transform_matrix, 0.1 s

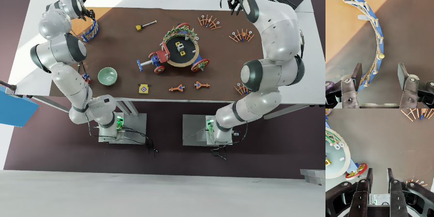R 545 -366 379, -4 -3 -100, -3 -100 3, 26. L 692 571 136, 26 -4 -96, 3 -100 5, 59. Camera -219 11 1142, 25 1 -97, 3 -100 0
right matrix: 0.999 -0.030 -0.036 0.545 -0.031 -0.999 -0.030 -0.366 -0.035 0.031 -0.999 0.379; gripper: 0.026
left matrix: 0.965 0.034 0.261 0.692 0.046 -0.998 -0.040 0.571 0.259 0.051 -0.965 0.136; gripper: 0.059

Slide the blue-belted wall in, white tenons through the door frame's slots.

right matrix: 1.000 0.012 -0.017 0.544 0.011 -0.999 -0.046 -0.370 -0.018 0.045 -0.999 0.376
left matrix: 0.965 0.031 0.259 0.711 0.038 -0.999 -0.023 0.569 0.258 0.032 -0.966 0.119
